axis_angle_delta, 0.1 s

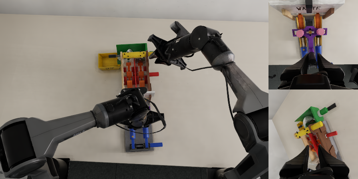R 388 -38 192, 19 54 -82, -34 -75 -57, 21. L 164 8 136, 3 -6 -100, 8 -99 7, 21. Camera -3 12 840, 38 3 -93, 5 -100 -1

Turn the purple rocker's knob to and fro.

right rotation: -0.83 0.45 0.33 0.1
left position: 0.6 -1.0 0.1; rotation: -0.14 0.33 0.93 13.6; gripper: 2.0
